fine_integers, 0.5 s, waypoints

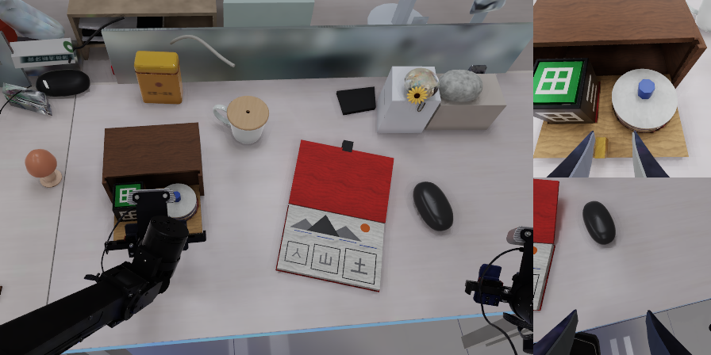R 233 -430 169, 63 -14 -77, -21 -98 0, 59. L 397 140 63, 79 6 -61, 6 -100 -2, 34. Camera 30 15 865, 49 -9 -86, -7 -100 7
23270,-42990,16888,28658,-3086,10447,5920,39672,13986,6275,-27751,-631,-13743,3411

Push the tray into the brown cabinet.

23276,-42978,16912,28659,-3091,10444,5960,39090,15417,3486,-26394,-836,-16368,3356
